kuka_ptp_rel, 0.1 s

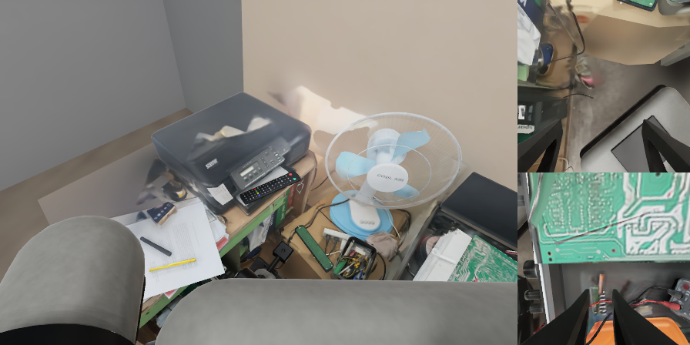R joints 55 28 68 -114 -18 -5 -85, 151 -524 156, 24 13 -96, 69 -72 7, 19. L joints 23 22 -35 -104 -10 43 -5, 344 5 8, 39 -31 -87, -64 -77 -1, 66. Torso joints 640. Base. Camera 58 59 769, 68 -1 -73, 1 -100 2

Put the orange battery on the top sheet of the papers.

R: PTP_REL {A1 -0.21, A2 0.00, A3 -0.27, A4 1.53, A5 -1.34, A6 -0.41, A7 2.12}
R: GRIP(19.2)
L: GRIP(66.2)
